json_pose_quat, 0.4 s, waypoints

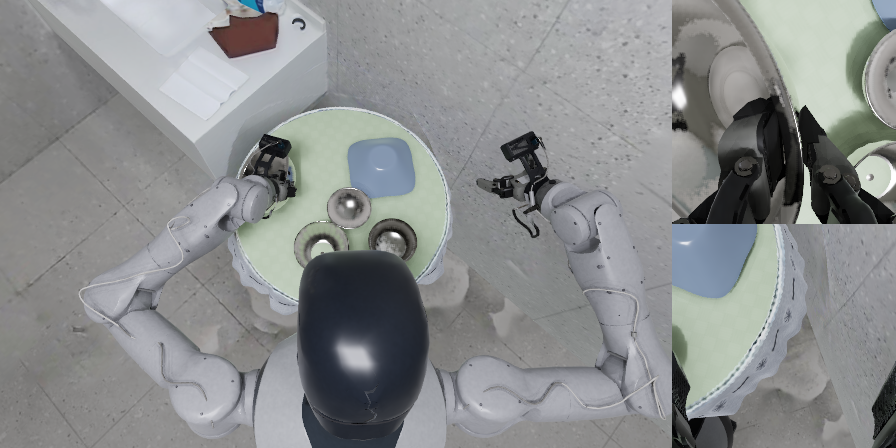R 483 -355 233, 70 36 -62, 45 -89 0, 120. L 491 142 140, 50 -30 -81, -35 -93 13, 4. Camera 43 14 1142, 32 1 -95, 0 -100 -1
{"right": {"position": [0.483, -0.355, 0.233], "rotation": [0.102, -0.875, -0.209, -0.425], "gripper": 0.120}, "left": {"position": [0.491, 0.142, 0.140], "rotation": [0.112, 0.940, -0.151, 0.283], "gripper": 0.004}}

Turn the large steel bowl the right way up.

{"left": {"position": [0.506, 0.115, 0.098], "rotation": [-0.067, 0.924, -0.262, 0.272], "gripper": 0.000}}
